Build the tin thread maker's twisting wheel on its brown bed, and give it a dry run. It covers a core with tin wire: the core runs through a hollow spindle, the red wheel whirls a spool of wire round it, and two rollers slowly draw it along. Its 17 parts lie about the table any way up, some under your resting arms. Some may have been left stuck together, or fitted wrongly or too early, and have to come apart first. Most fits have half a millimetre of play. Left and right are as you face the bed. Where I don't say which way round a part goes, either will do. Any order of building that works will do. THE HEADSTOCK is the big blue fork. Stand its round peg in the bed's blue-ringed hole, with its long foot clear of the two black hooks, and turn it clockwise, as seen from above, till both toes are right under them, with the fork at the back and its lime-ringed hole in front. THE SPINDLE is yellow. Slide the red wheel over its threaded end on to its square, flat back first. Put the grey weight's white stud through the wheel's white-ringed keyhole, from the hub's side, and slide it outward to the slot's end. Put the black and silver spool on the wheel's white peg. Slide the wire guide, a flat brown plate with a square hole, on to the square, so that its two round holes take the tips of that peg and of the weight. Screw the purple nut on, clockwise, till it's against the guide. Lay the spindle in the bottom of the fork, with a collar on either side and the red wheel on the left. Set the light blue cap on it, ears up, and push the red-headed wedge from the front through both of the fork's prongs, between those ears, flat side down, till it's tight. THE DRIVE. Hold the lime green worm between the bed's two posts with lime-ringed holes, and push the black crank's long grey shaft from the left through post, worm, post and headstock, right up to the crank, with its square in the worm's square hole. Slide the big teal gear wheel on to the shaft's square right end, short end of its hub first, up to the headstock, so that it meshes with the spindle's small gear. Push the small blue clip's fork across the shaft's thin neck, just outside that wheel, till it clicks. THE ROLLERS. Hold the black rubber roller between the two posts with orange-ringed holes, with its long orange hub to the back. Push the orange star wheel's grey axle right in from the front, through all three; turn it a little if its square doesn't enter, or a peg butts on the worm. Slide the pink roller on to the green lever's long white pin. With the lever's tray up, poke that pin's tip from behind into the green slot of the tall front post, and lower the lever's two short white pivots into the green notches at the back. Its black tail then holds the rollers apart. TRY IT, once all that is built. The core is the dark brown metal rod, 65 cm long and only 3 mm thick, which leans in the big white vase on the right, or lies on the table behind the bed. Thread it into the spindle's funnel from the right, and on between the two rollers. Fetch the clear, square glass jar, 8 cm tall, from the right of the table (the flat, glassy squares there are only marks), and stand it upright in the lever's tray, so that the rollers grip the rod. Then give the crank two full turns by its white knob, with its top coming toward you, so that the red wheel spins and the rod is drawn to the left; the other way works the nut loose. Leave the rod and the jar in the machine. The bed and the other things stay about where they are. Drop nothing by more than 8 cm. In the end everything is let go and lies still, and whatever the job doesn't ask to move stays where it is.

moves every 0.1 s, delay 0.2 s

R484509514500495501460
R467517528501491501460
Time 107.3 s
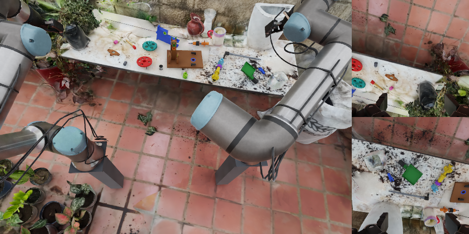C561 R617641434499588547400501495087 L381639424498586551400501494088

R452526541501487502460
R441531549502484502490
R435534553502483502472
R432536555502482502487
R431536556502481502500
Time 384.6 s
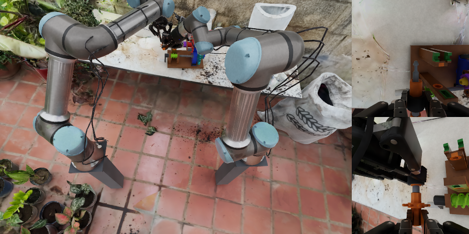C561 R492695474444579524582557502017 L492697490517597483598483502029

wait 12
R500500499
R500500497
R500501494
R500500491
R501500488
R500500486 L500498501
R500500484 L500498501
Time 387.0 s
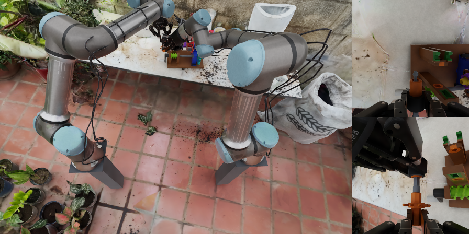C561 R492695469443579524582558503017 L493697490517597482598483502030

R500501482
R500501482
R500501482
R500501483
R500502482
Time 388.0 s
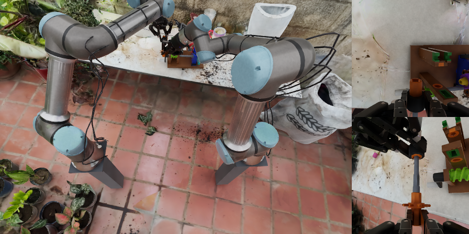C561 R492695459443579524581558503017 L493696490517597483598483503030

R501501483
R501501483
R501502486
R501502490
R500502493
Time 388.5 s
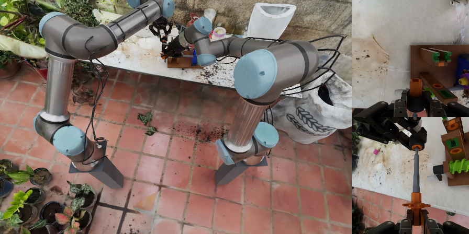C561 R492695455443579524581558503017 L493696490518597483598483503030

R500502496
R500501497
R501501498
hold
hold
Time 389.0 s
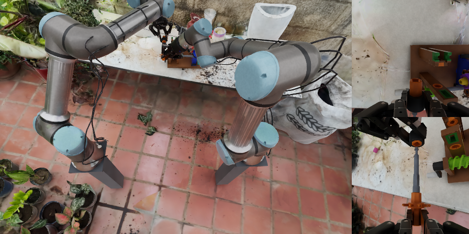C561 R492695453443579524582558503017 L493697490517597483598483503030

hold
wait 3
R508506500 L502504501
R517513499 L505507502500500501490
R525519498501500500490 L508511503501499501490
R530522497 L510514504
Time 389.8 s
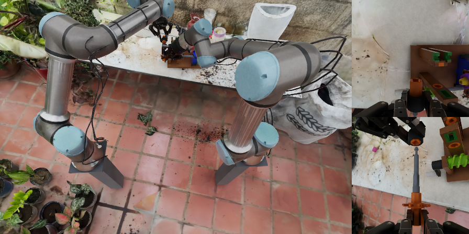C561 R494696453444579523582557502017 L493697490518597483598483502029

R533524497502499500490 L512515505
R535525497 L512516505
R532523498 L512516505501499501490
R529521500 L512516506
R520515501 L509512505
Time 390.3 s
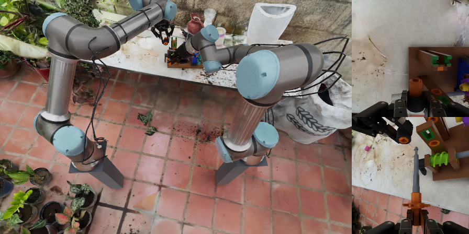C561 R503703452444579524582557504017 L496701491517597484599484503029

R513509501 L507508503
R507505501 L504505502
R504502501 L503502501
R502501501 L502501501
hold
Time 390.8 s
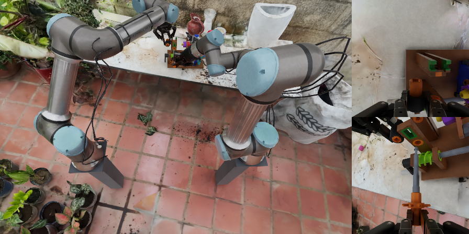C561 R508707452444579524582557504017 L498704492516597484599484504029

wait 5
L503502500
L506503500
L509504500
L511505500
L510504500
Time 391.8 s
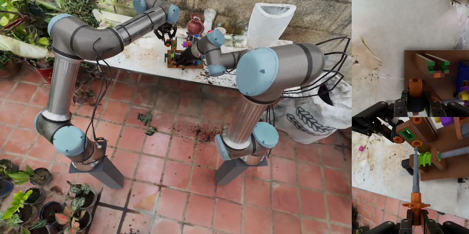C561 R508707452443579524582557504017 L499705493516597484599484504029

L508504500
L506503500
L505503500
L505502500
L506503500
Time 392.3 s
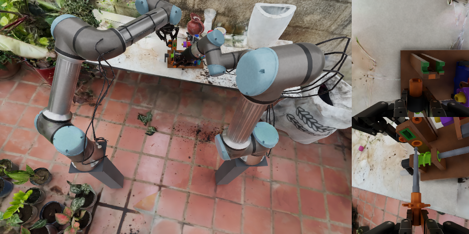C561 R508707452443579524582557504017 L501706493516597484599484504029

L508503500
L510504500
L512505500
L513505500
L512505500
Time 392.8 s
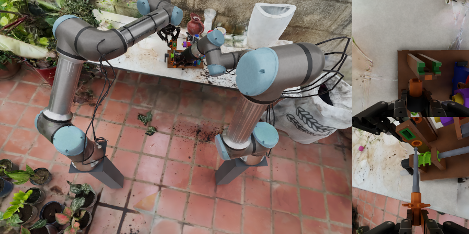C561 R508707452443579524582557504017 L504707493516597484599484504029

L511505500
L509504500
L507503500
L505502500
L503501500
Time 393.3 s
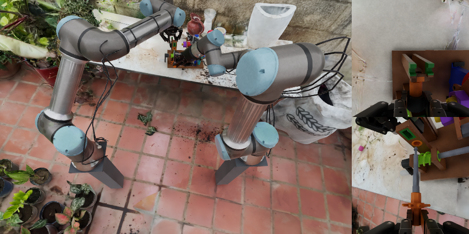C561 R508707452443579524582557504017 L507708493516597484599484504029

hold
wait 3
R500501503501501499490
R500502507 L500500500500501500490
R500502511
R500502514
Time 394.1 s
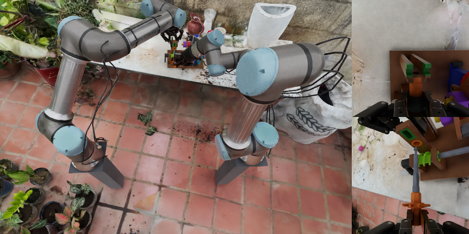C561 R508707452444579525582557504017 L508708493516597484599484504029

R500501512
R500501509
R500500506
R501500503
R501500502
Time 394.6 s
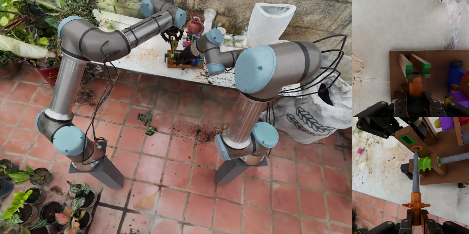C561 R508707456444579525582557504017 L508708493516597484599484503029

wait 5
R500500502
R500500505
R499500506
R499500507
R499500509
R499500511
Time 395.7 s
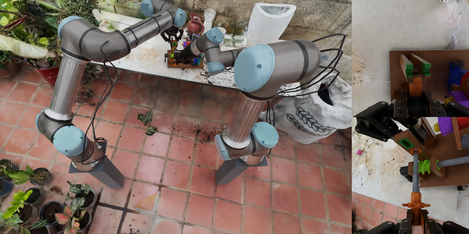C561 R508707457444579526582557504017 L508708493516597484599484503029

R499500512
R499500512
R499499511
R499499509
R499499510
